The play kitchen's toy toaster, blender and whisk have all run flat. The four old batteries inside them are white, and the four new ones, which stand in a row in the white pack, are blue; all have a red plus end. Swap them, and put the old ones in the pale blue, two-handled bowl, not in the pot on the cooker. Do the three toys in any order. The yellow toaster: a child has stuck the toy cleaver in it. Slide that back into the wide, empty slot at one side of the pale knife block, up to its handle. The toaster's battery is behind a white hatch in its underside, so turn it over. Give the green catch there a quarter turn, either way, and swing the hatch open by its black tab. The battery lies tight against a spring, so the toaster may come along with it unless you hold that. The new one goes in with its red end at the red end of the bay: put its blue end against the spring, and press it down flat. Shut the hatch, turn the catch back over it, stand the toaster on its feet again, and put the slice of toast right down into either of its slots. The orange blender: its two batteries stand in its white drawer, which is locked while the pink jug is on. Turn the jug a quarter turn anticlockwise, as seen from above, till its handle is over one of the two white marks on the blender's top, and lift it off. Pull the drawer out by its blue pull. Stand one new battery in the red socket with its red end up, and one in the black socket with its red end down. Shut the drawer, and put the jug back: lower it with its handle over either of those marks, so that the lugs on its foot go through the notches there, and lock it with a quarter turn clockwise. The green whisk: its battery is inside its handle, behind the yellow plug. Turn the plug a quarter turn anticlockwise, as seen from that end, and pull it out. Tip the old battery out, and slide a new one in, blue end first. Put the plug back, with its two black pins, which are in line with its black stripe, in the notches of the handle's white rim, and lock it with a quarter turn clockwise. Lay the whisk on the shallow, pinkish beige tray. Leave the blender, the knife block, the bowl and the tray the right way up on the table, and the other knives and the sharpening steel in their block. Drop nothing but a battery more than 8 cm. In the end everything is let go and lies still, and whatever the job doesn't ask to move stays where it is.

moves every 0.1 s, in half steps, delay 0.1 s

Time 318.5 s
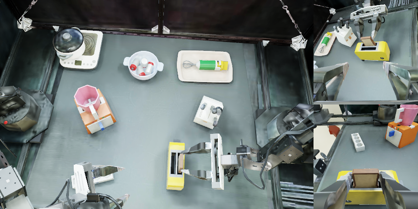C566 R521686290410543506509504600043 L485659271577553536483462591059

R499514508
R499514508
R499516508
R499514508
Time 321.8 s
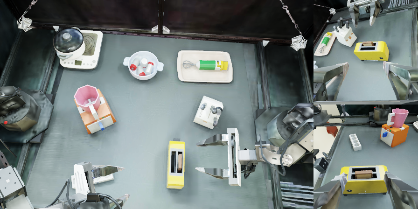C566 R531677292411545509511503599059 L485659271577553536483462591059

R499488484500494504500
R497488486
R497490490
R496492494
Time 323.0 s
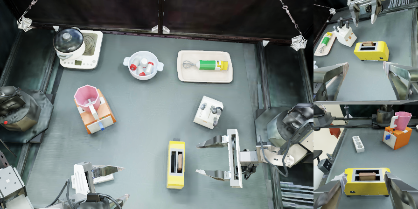C566 R531675290410543506509503600059 L485659271577553536483462591059

hold
hold
hold
hold
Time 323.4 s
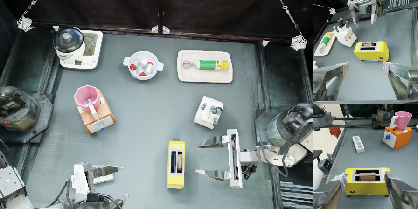C566 R531675290410543506509503600059 L485659271577553536483462591059

hold
hold
hold
hold
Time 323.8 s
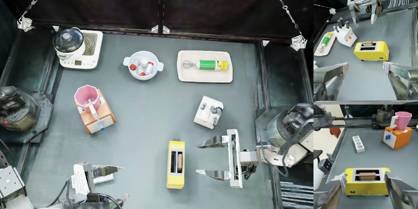C566 R531675290410543506509503600059 L485659271577553536483462591059

done
